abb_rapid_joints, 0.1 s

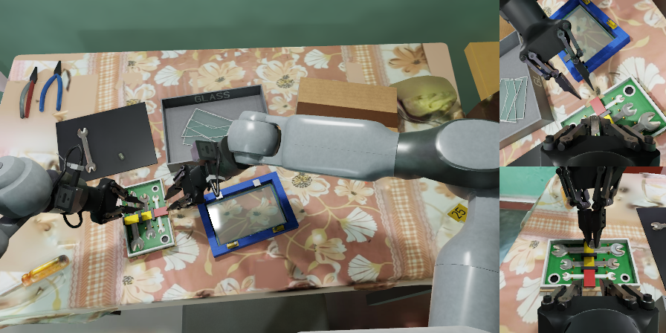R joints 32 71 -80 89 68 -23 -35, 403 204 74, -16 65 -74, 97 24 0, 28. L joints -73 -9 114 -113 -22 0 56, 393 264 96, 17 -47 -86, -91 25 -31, 13. Camera 117 26 916, 41 -1 -91, -4 -100 0
T_ROB_R: MoveAbsJ [31.9,70.5,-80.2,89.2,67.8,-22.6,-34.6], vmax, fine, tool0;
T_ROB_R: g_MoveTo 27.9;
T_ROB_L: MoveAbsJ [-73.2,-8.6,114.3,-113.1,-21.5,-0.4,56.2], vmax, fine, tool0;
T_ROB_L: g_MoveTo 12.9;

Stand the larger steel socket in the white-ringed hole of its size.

T_ROB_R: g_MoveTo 27.3;
T_ROB_L: MoveAbsJ [-68.2,-8.3,111.6,-111.7,-26.1,-1.2,56.7], vmax, fine, tool0;
T_ROB_L: g_MoveTo 0.0;
